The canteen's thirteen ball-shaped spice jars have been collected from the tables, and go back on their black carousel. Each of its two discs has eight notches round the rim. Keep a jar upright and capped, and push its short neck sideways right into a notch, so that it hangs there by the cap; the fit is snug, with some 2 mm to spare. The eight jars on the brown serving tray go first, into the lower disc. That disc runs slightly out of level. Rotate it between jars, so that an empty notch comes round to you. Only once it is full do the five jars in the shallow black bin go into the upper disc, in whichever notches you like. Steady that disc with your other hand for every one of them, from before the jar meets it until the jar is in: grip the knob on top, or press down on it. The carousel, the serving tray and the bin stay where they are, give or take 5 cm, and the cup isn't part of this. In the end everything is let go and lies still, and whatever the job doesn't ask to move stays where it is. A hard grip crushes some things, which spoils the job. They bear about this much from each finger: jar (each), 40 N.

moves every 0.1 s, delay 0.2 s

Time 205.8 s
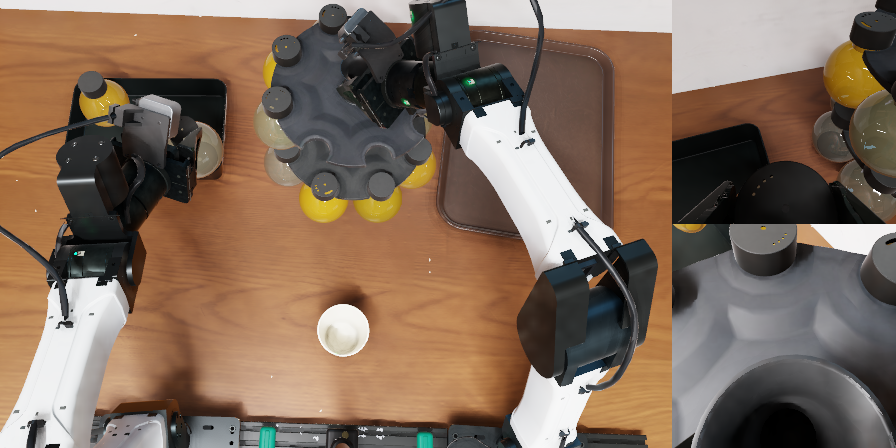C571 R503674360440565547559497580038 L448671340529538588595501469041

L527506482497501498500
L535505479497503498500
L523505483498501498500
L522506485498500498500
L527508486497501498500
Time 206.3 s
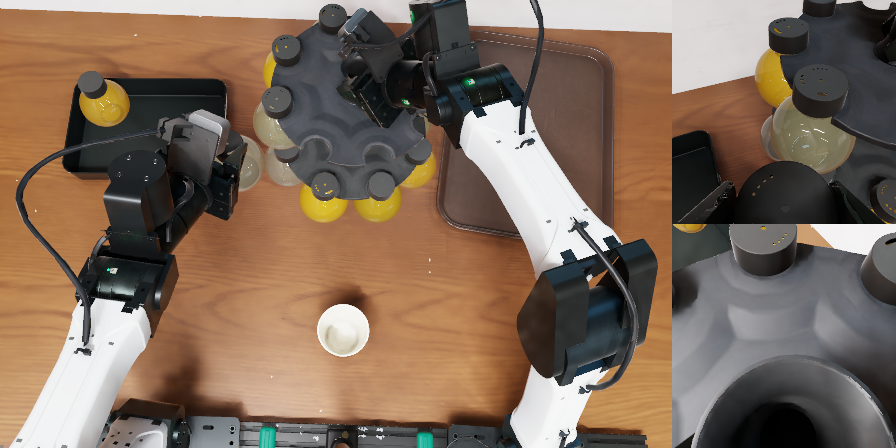C571 R503674360440565547559497580038 L463669334536537585592500461041

L533506485498502498500
L522506488498500499500
L517506494498499499500
L514506498498499499500
L515507500
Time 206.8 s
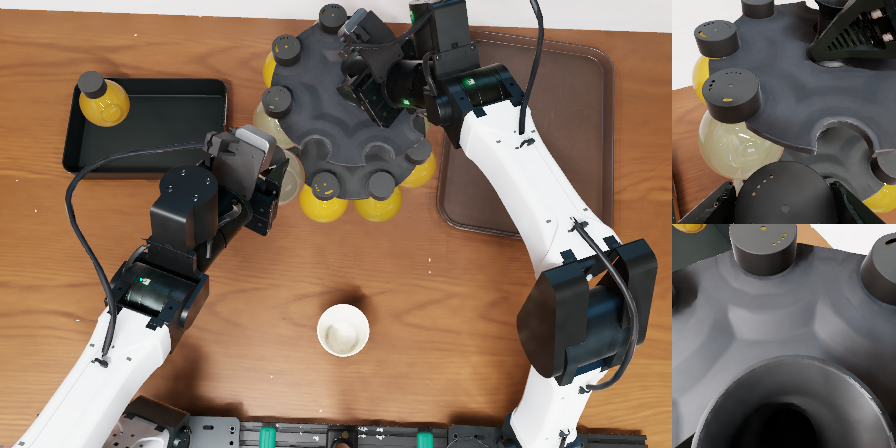C571 R503674360440565547559497580038 L476670329542538583589500455041

L513503502500500498500
L510499503
L508498502
L508498501500499498500
L507496502
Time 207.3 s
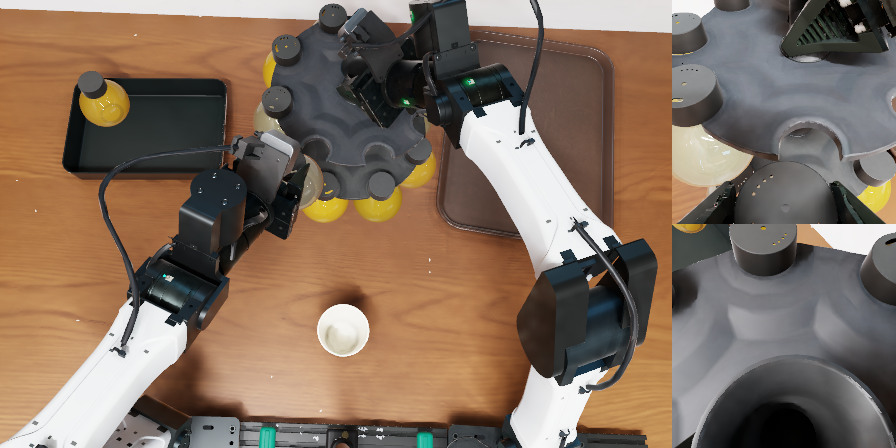C571 R503674360440565547559497580038 L483673329544539581588499453041

L507494503501500498500
L507493503
L505493503
L503493502
L501493502
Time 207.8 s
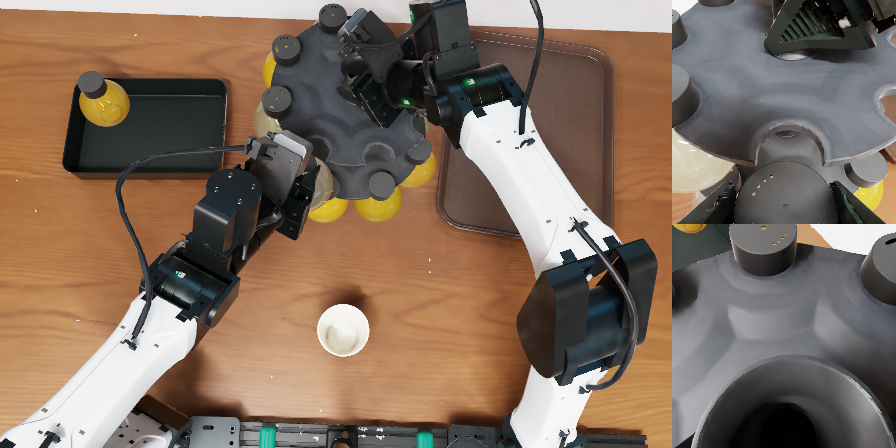C571 R503674360440565547559497580038 L486674329545540580588499452041

L500493501
L500493501
L500493501
L500494501
L500495501
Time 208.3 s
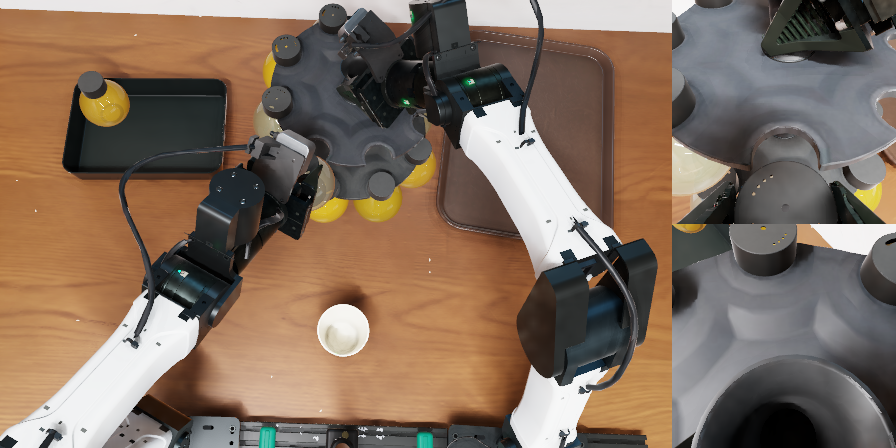C571 R503674360440565547559497580038 L486673329544540580588499452041

L500497500
L499498500
hold
hold
hold
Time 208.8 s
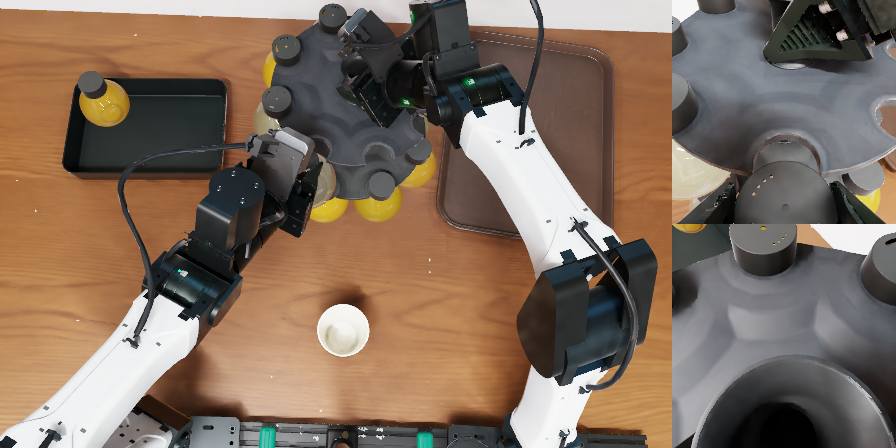C571 R503674360440565547559497580038 L486672330544539581588498453041

hold
L501498503
L503497506
L505498509
L506502511498500501500
L506503511
L506501511
L506500509
L506500509
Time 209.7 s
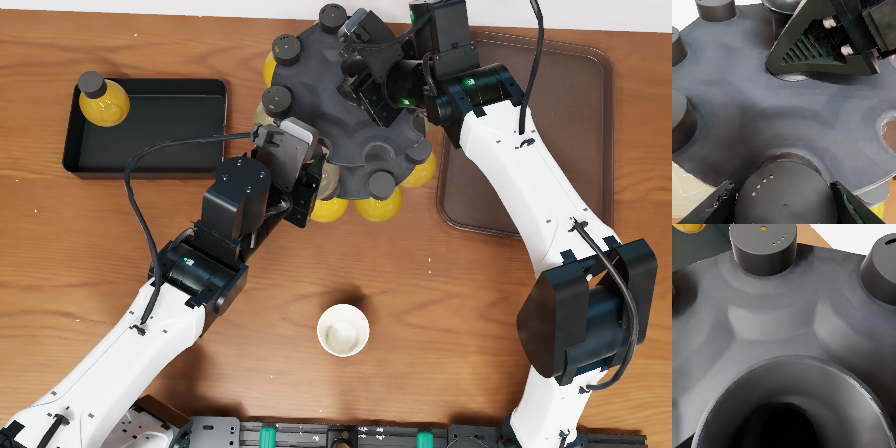C571 R503674360440565547560497580038 L488672333544539581588498453041

L506500509499501501500
L506500509
L505499506
L503499504
L503499503
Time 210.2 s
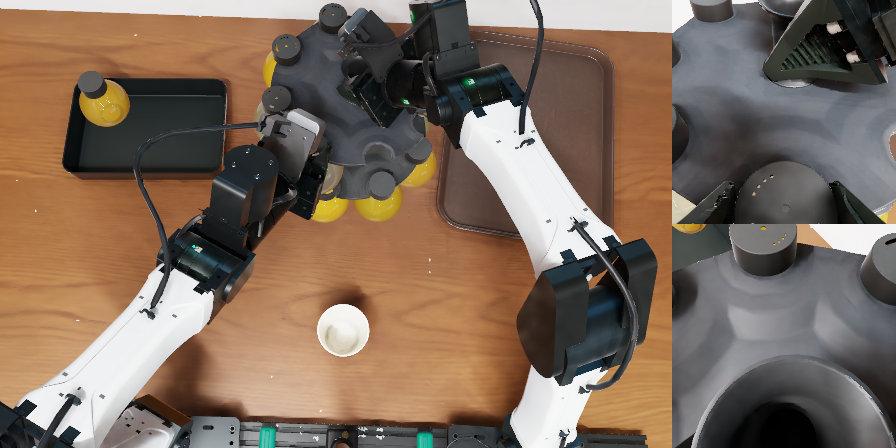C571 R503674360440565547560497580038 L489672336543541580588498453041

L503499503
L502499502
L502499502
L502499502
L501499501
hold
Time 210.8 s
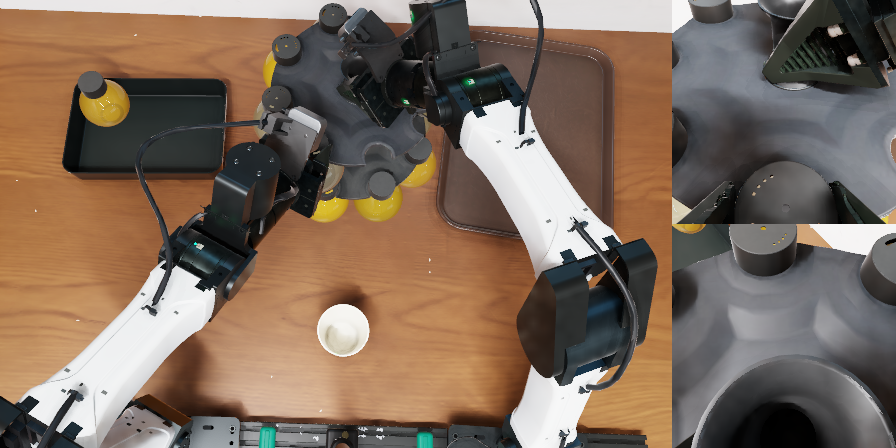C571 R503674360440565547560497580038 L490672336543541580588498453041

hold
hold
R500499499 L501499500500500500518
R500497500 L501499500500500500518
R500497500 L500502499500500500511
R500497500 L499509497
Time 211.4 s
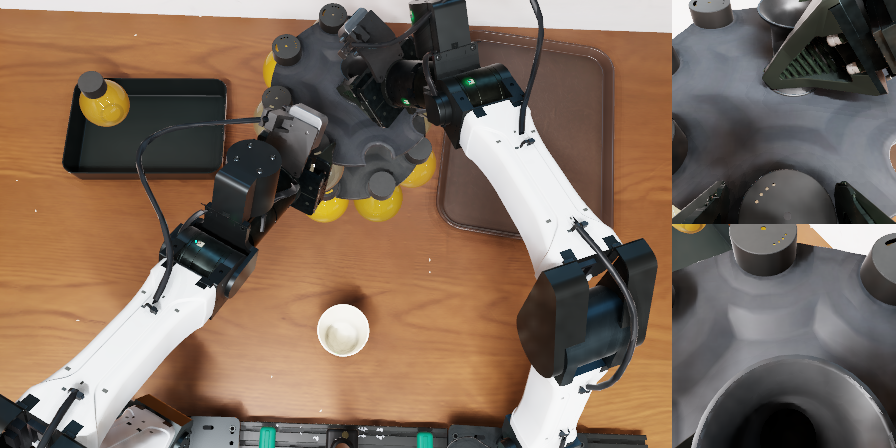C571 R503674360440565547560497580038 L490671337543540581588498453048

R500497500 L499510497
R500497500 L499510497
R500497500 L498510497
R500497500 L499509497
R500497500 L499507498
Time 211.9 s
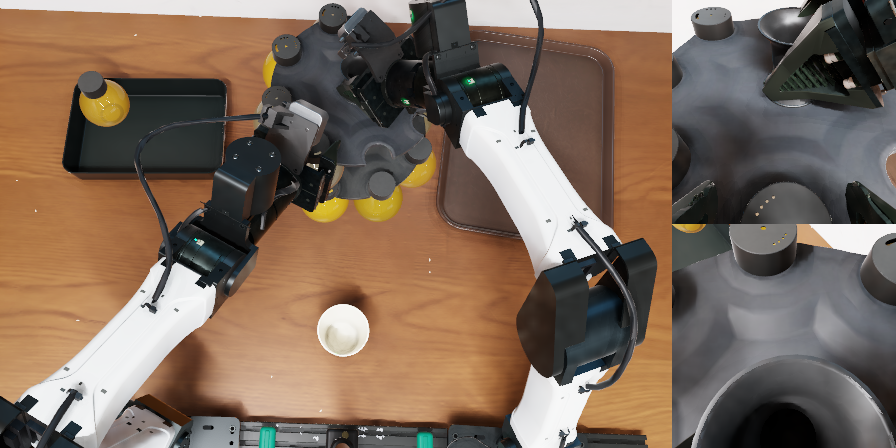C571 R503674360440565547559497580038 L490670337544539581588498453059

R500497500 L500503499
R500497500
R500497500
R500497500
R500497500
R500497500
R500497500
R500497499
R500497500
R500498499
R500498500
R500497500
R500498500
R500498499
R499498499
R500498500
R500498500
R500498500
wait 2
R500497500500500501535
R500496500500500501535
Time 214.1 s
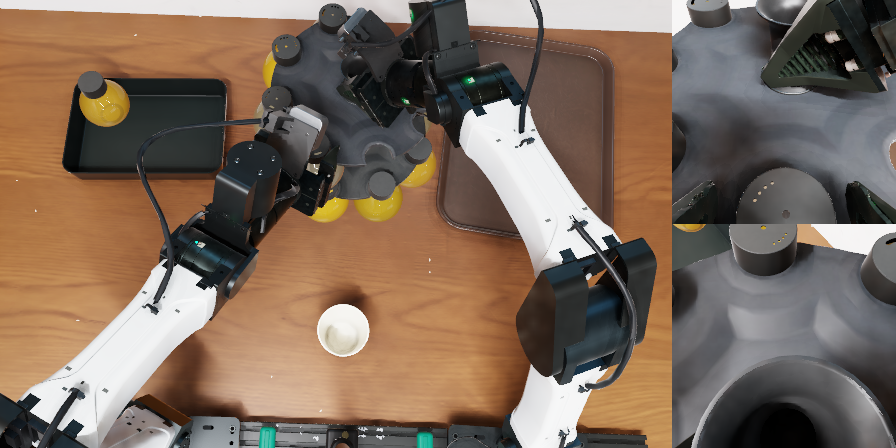C571 R503674360440565546559497581038 L490672336544540581588498453059

R499495499499500501518 L494500503500504500500
R499495498 L489500506501508500500
R499495498 L484500512501514500500
R500497498 L481501515502518500500
R500498498 L484500517502521500500
